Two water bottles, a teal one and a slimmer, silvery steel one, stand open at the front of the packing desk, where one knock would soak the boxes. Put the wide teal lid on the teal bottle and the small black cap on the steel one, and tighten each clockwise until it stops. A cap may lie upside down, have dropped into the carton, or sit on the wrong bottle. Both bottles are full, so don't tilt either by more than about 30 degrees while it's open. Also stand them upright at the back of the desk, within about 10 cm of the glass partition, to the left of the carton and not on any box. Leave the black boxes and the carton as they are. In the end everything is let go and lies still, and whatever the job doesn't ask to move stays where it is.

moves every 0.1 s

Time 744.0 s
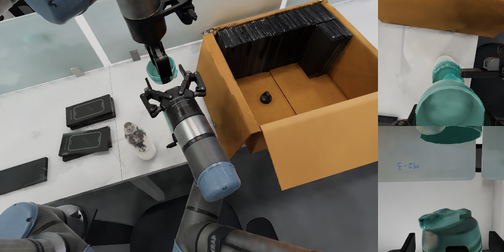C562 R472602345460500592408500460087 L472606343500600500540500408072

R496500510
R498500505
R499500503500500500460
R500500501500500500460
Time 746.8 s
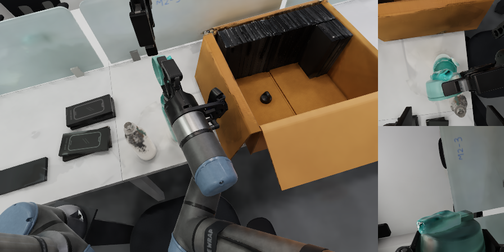C562 R472602347460500592491600496073 L472582343500600499514499401088

R500500500549500389490
R500500500551500385490
R500500500551500386490
R500500500550500386490
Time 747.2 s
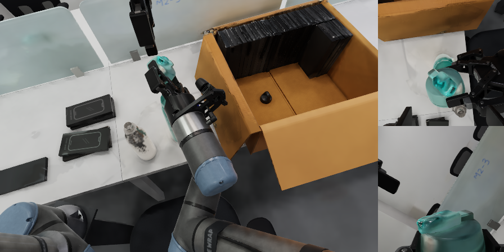C562 R472602347460500592553582523073 L472582344500600499514499401088

R500500500545500398490
R500500500540500409490
R500500500532500428490
R501500500523500447490
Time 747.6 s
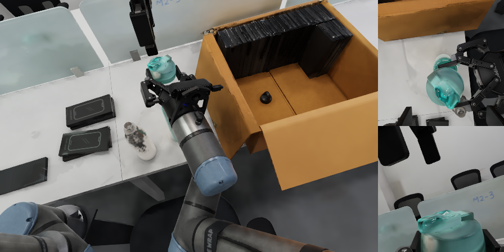C562 R471602347460500592589525538073 L472583344500600499514499401088

R501500500515500465490
R501500500508500481490
R501500500504500491490
R501499500502500496490
